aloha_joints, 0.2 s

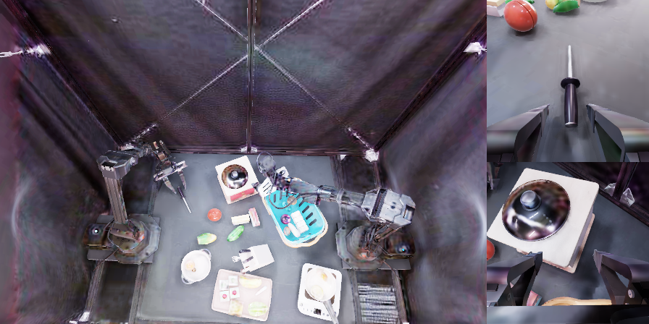R joints -27 3 26 -25 18 43, 234 -42 135, 42 55 -72, 70 -70 -12, 63. L joints 81 29 22 -33 87 156, 226 311 22, -71 -42 -56, -50 86 -1, 39. Camera -220 3 1240, 44 2 -90, 3 -100 0
[1.412, 0.514, 0.387, -0.572, 1.514, 2.728, 0.62, -0.469, 0.060, 0.451, -0.434, 0.312, 0.748, 1.00]

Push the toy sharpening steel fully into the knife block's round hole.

[1.405, 0.529, 0.400, -0.570, 1.509, 2.730, 0.61, -0.469, 0.060, 0.451, -0.434, 0.312, 0.748, 1.00]
